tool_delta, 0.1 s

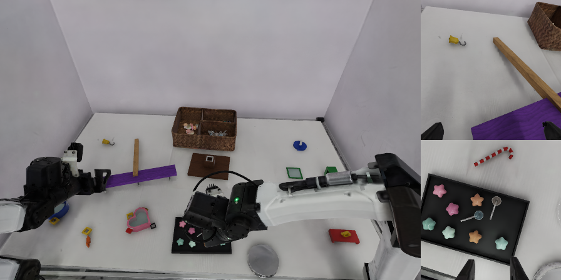R 32 603 313, -12 91 40, 96 1 26, 31. L -358 586 490, 17 47 87, 98 -15 -11, 93. Camera 691, 1 67 75, 100 -2 0

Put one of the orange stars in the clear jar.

R494485505500495499499
